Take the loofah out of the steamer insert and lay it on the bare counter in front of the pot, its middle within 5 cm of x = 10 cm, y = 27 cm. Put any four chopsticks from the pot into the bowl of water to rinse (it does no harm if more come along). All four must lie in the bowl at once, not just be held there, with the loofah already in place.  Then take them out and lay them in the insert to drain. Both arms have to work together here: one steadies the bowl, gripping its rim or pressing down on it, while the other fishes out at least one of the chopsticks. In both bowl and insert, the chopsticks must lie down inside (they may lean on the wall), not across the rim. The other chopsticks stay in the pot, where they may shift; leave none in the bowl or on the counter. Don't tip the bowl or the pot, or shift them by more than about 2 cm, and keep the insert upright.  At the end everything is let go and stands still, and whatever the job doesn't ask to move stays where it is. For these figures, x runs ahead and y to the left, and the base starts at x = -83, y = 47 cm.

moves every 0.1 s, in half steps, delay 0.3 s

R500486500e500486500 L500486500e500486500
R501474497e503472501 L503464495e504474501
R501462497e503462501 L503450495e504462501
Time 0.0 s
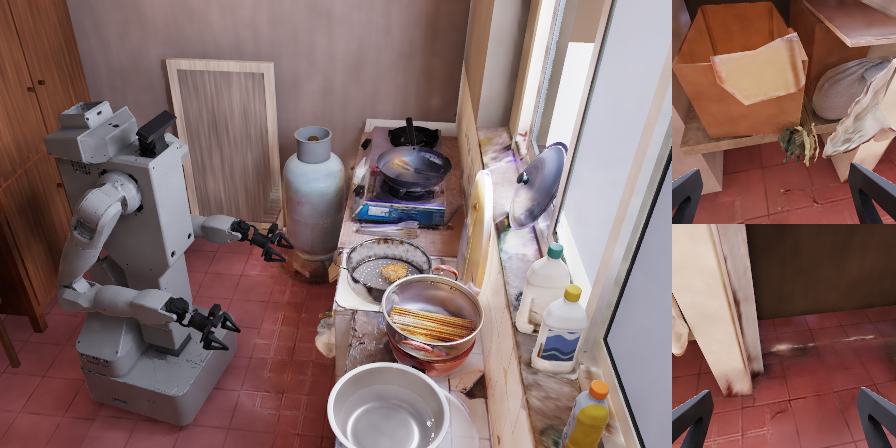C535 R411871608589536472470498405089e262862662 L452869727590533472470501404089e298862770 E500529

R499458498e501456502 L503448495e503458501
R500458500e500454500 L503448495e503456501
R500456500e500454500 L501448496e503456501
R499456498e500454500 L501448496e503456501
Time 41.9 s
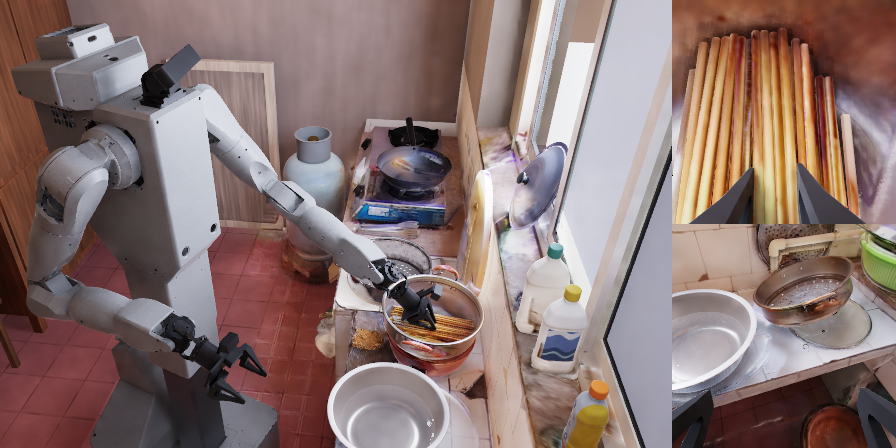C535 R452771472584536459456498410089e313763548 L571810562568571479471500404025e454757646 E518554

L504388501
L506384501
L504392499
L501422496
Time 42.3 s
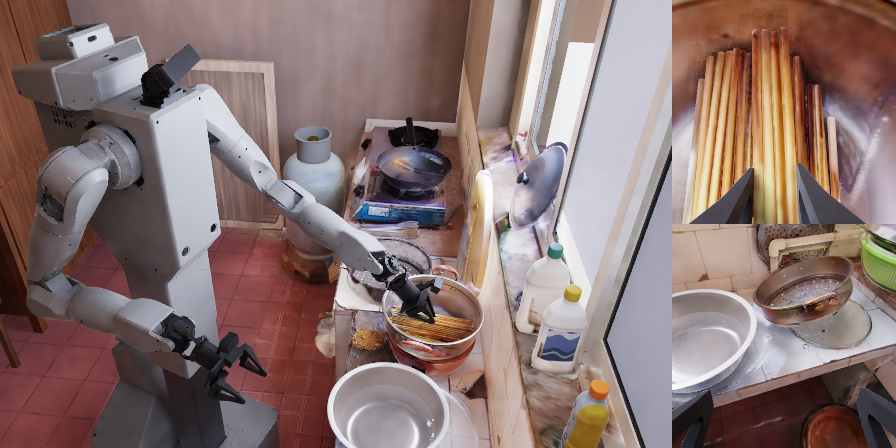C535 R452771472584536459456498410089e313763548 L570797562566572480471500404025e455757647 E518554

L501444496
L504466497e514486510
L504478499e512486510
L509482503
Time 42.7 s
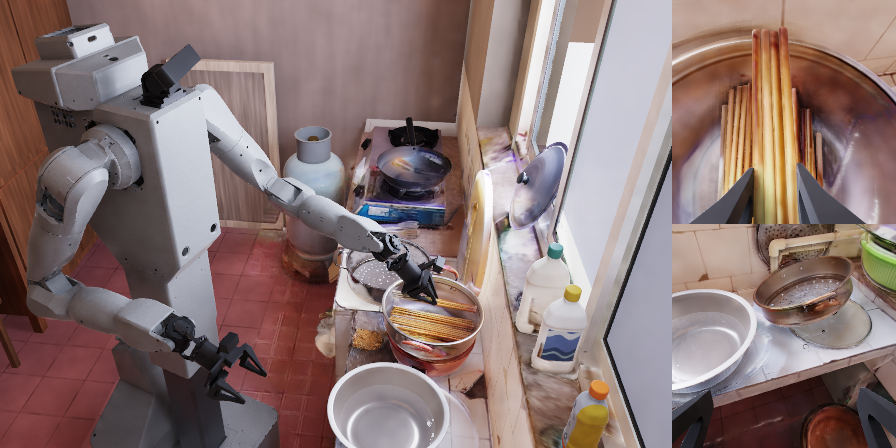C535 R452771472584536459456498410089e313763548 L569783561566572479471500404025e456756648 E518554

L506484501
L506484499
L506484499
L504486499
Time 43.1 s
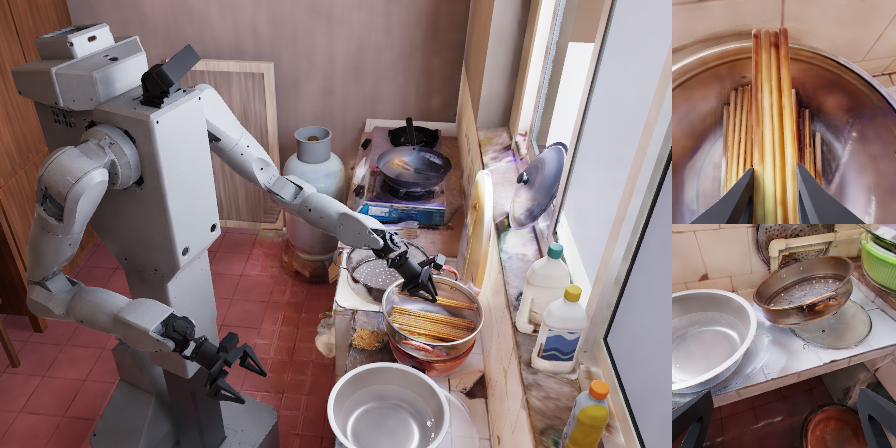C535 R452771472584536459456498410089e313763548 L569783562566572480471500404025e457755649 E518554

L502490502
L500494500
L500496498
hold
L500496500
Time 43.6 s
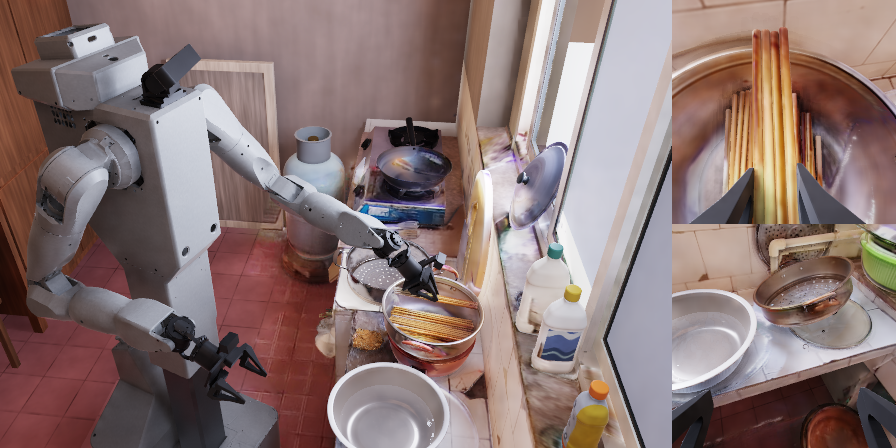C535 R452771472584536459456498410089e313763548 L570782562567572480471500404025e457755649 E518554

hold
hold
L500496500
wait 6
L494496489
L488496478500502500500
L471496446500504500500
L457496420500506500500
L445496395498510500500e496510448
L444494392498510500500e495510442
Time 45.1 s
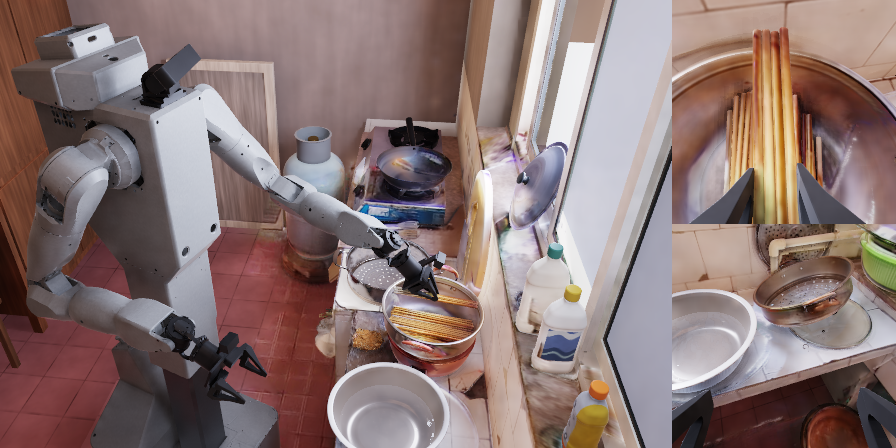C535 R452771472584536459456498410089e313763548 L569781560567571481471501404025e457755647 E518554

L449490399498506500500
L449488399498506500500
R510504498505502503466 L447492395500508500500
R520512499509502505466e523508490 L445494395500508500500
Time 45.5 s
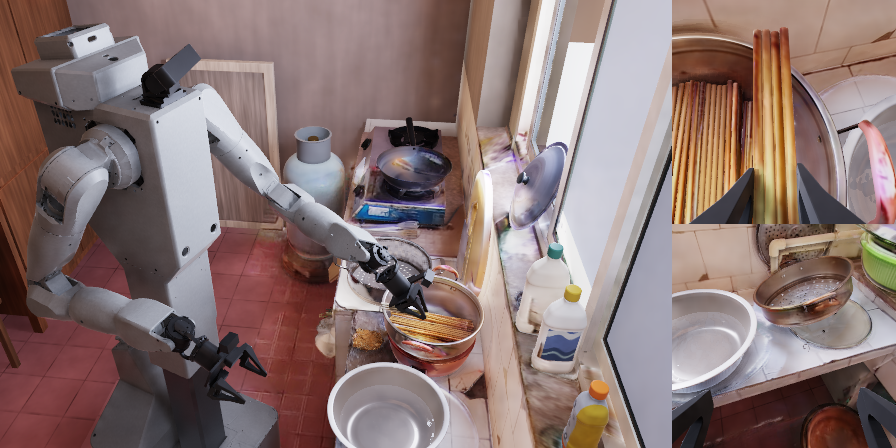C535 R452771472584536459456498410089e313764548 L558782540565572476466500406025e456757637 E518554

R544526495518506509480e559520488 L447494399500506500500
R564538498527510514500 L449496399498506500500
R582542495531512515500 L449510399498508500500
R591540498532512513500e627524494 L450522403500508500500e468504426
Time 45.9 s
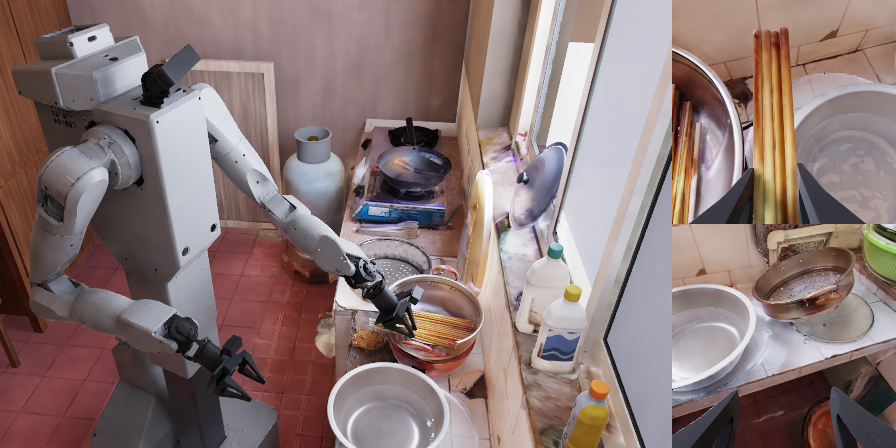C535 R455775471581543459454502411053e320766547 L547781520564572473461500408025e453759625 E518554

R591546498533512515500e625518486 L459552422e463506435
R588548496533510517500 L461578431498504502500
R588546492533512517500 L473600458
R593544497535512517500 L490608485
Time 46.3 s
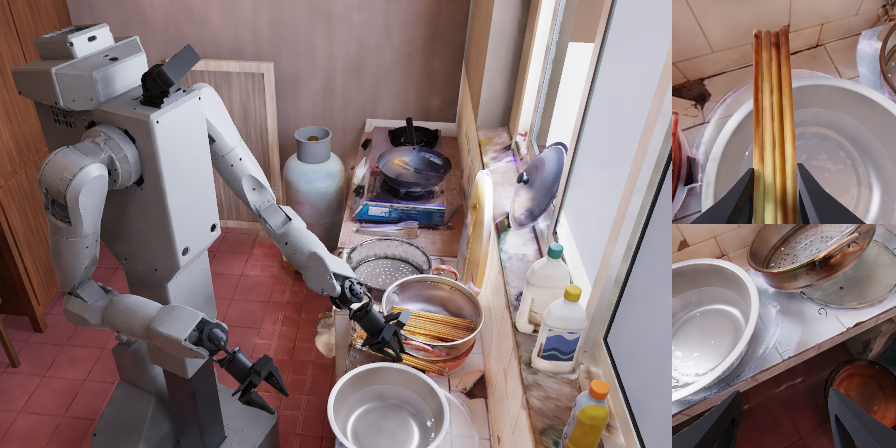C535 R470787471571561465446515417054e341770547 L539784502565570470457500410025e450760613 E518554

R593548499535510517500e572502371 L499608496e471504472
R589558488536510523500e579494364 L497610494e468504465
R578566471534514525500e594486390 L486600488
R579564477532512523500e607480420 L475594484
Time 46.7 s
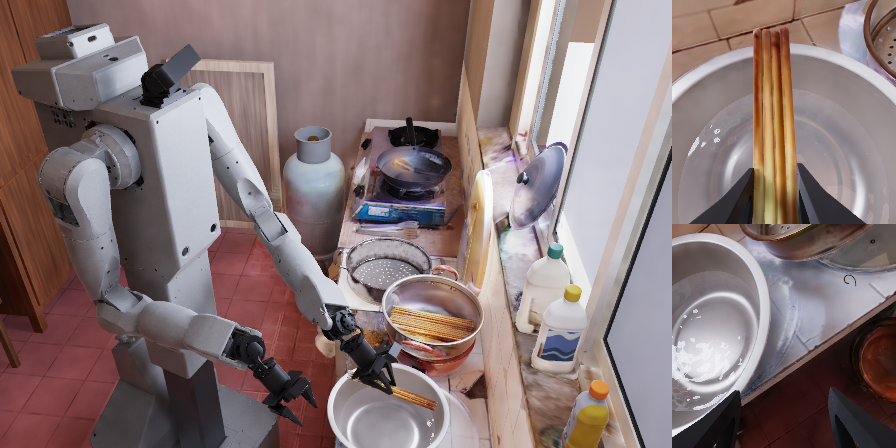C535 R486796473562574476439527426054e361772539 L537805496564570468455500411025e446761606 E518554

R576552484520506513500e580480432 L487568492
R565546489509502505500e551482441 L496548499
R544546487 L500530498
R525554480 L503520493
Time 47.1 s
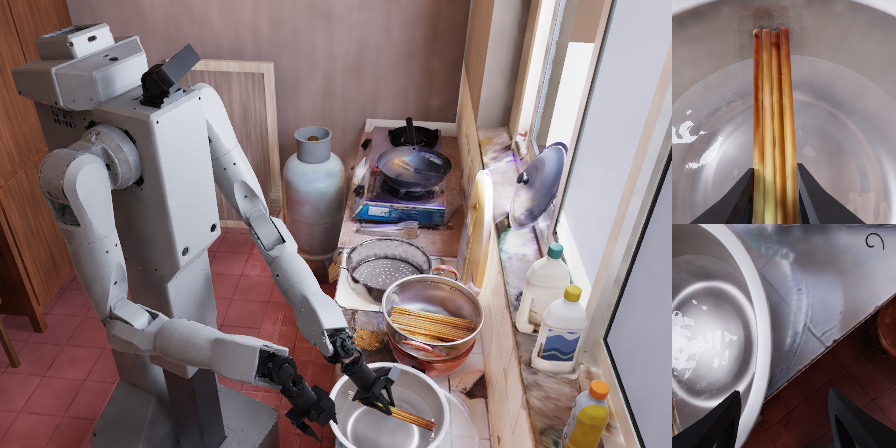C535 R498809469550586486429531436054e372771524 L534825495562572469456500410025e443761601 E518554

R520546485 L499510492
R519534493e507488458 L498498490
R514514496498500500460e501492465 L497498494500500500529
R504496487498500498460 L497498496500500500529
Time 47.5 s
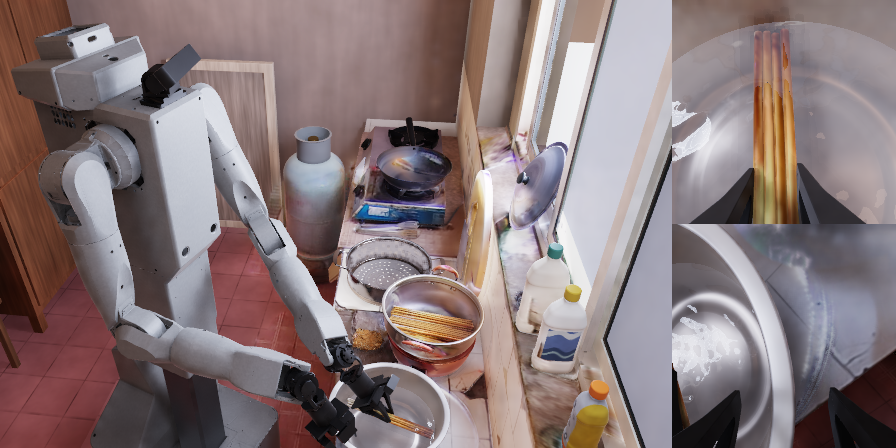C535 R505821467548587488429531437054e379768516 L535829496563571470457500410025e443760600 E518554

R497492480498502498472 L495498497500500500519
R496496490498500500493 L497498496
R497496494498500500495 L497498496
R497496494498500500495 L498498498
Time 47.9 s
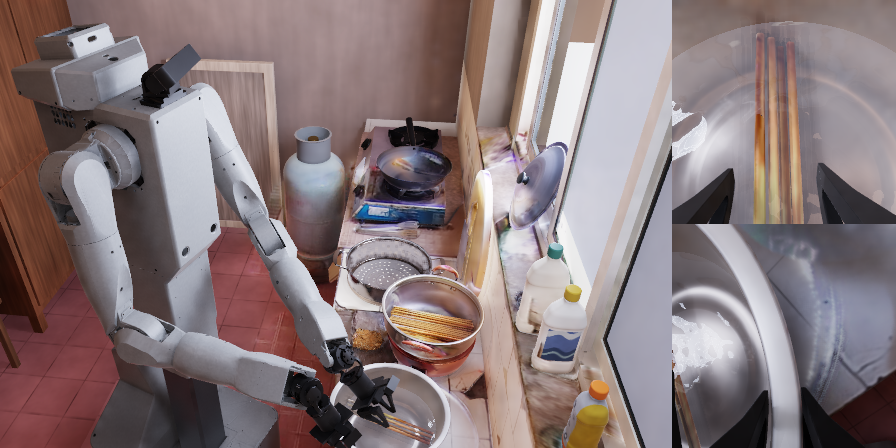C535 R508822468550586488429532437018e379768512 L535830495563571469456500410053e443760599 E518554

R497496494498500502495
R499494496498500500505 L500494502501502504500
R497496496 L500492502499502506500
R497496496 L501488506499506516500
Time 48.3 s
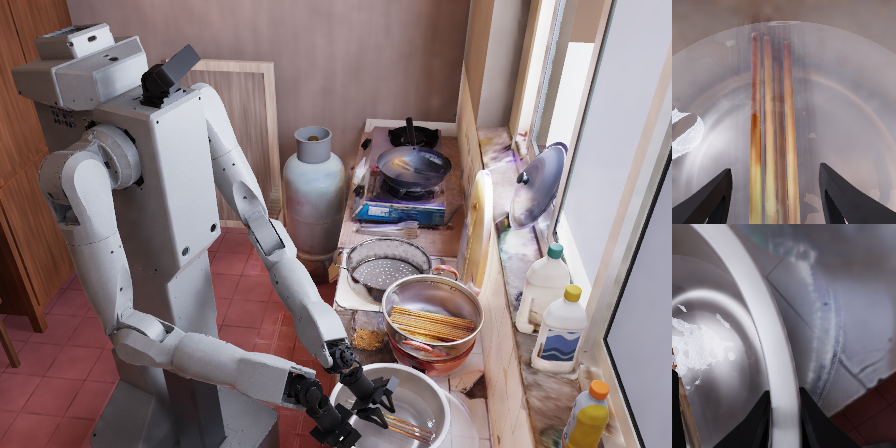C535 R508822468550586488430532437018e379768512 L534830495563571469456500410053e443760599 E518554

R499496496e492494477 L501482506498508525500
R499496496e492494473 L508476515499510529500
R499496492 L511474516497510531500
L508472513497510533500
